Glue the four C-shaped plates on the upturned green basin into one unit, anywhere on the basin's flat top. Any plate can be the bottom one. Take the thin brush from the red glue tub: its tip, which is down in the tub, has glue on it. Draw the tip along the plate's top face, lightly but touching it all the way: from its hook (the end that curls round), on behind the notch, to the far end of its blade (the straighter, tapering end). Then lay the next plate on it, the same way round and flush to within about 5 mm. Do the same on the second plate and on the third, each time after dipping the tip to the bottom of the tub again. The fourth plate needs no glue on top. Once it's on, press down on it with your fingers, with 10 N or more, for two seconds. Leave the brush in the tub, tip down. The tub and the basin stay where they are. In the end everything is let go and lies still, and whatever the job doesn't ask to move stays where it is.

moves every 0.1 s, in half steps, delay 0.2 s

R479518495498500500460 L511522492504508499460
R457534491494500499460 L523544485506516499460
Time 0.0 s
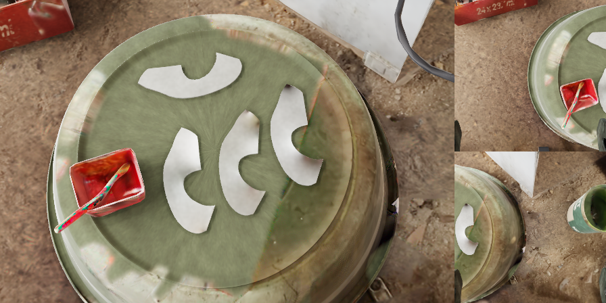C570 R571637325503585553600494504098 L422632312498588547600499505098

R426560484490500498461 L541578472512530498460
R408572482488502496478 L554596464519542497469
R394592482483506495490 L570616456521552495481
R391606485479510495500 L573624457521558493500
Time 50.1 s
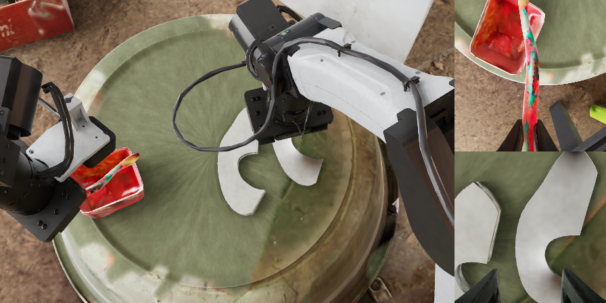C570 R518710330501599511598497521045 L447675296511599508581496441010

R502528490493502495500 L486580498483482516500
R504528488493502495500 L493584503484488514500
R504528488493502495500 L495576503497492504500
R503522492495502495500 L496568499509494497500
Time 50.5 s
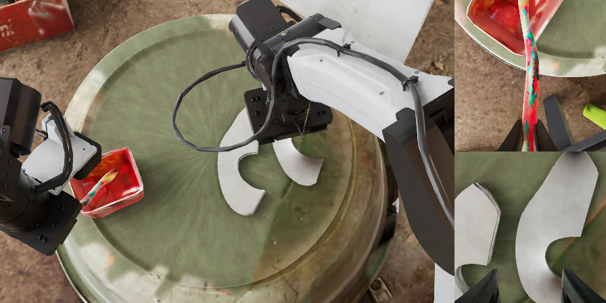C570 R518711330502599511598496521045 L446685296507600502586495450010

R501512496 L496558499515496494500
L499548504517498495500
L494530497511498496500
L490516486
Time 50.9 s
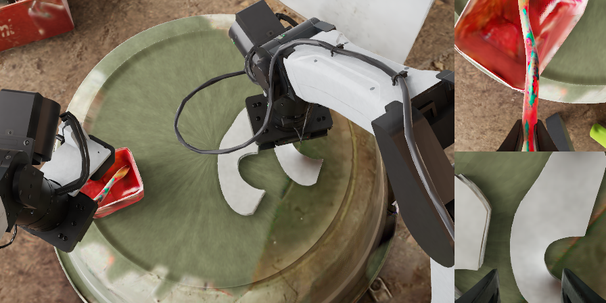C570 R519714329503600508598495519045 L448695300510599512586497449010

L490508486
L492506487
L492506487
L492506487
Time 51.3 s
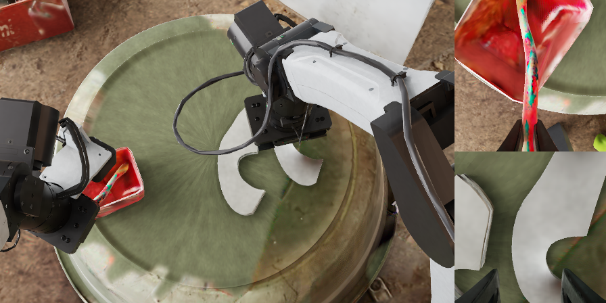C570 R519714329503600508598495520045 L448697300511599513586497449010

L491504491
L493502495
L494502497
L496500497
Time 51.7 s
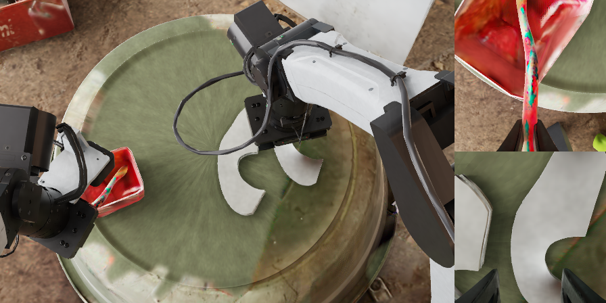C570 R519714329504600508598495520045 L447697298511599513586497450010

hold
hold
hold
hold
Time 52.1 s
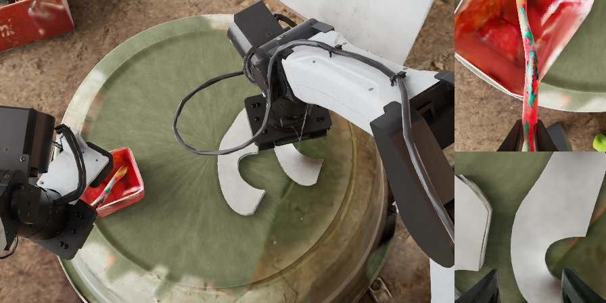C570 R519714329504600508598495520045 L447697298511598513586497450010

R500512500 L498500500500498502531
R498524500 L498500500500498502531
R501528496 L498500500500498502515
R503526494
R505522495
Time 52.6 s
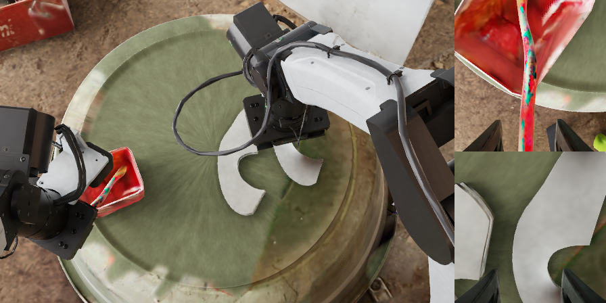C570 R518717329503600509598495520045 L447697298511599513586497450040

R505520495496500499500
R505514493 L501474504502500498500
R505508495 L502446510
R503502496 L500418514506504499500
